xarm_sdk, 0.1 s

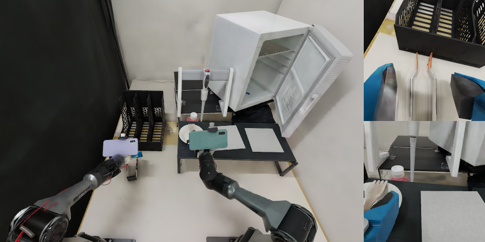R 435 -134 233, 96 -1 -27, 0 -100 4, 37. L 402 238 91, 72 2 -69, 16 -98 14, 95. Camera -98 -31 885, 69 -2 -72, -1 -100 2
right.set_servo_cartesian([434.5, -133.8, 233.0, 171.9, -74.0, 7.8])
right.set_gripper_position(248)
left.set_servo_cartesian([402.3, 238.1, 90.5, 168.8, -45.1, 17.4])
left.set_gripper_position(639)

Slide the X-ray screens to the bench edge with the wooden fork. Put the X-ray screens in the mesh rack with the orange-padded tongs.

right.set_servo_cartesian([429.4, -118.8, 239.0, 177.9, -72.3, 3.6])
right.set_gripper_position(240)
left.set_servo_cartesian([396.7, 235.3, 85.3, 174.0, -45.2, 15.0])
left.set_gripper_position(631)
